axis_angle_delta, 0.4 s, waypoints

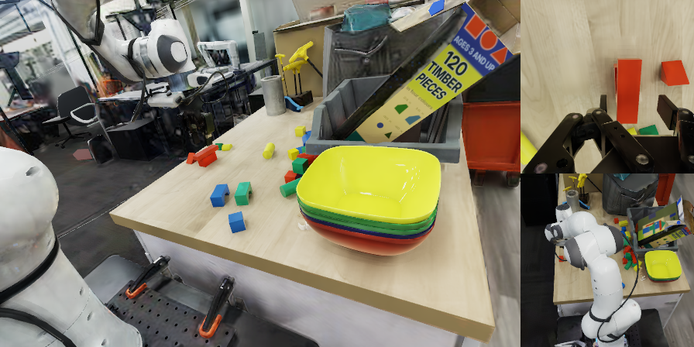R 558 180 74, -2 -1 -100, 19 98 -1, 61. Camera -24 -416 356, 72 50 -48, 47 -86 -19

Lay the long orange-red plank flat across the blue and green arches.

position: 0.0 -0.1 -2.7; rotation: 0.17 -0.57 0.81 1.5; gripper: 6.0
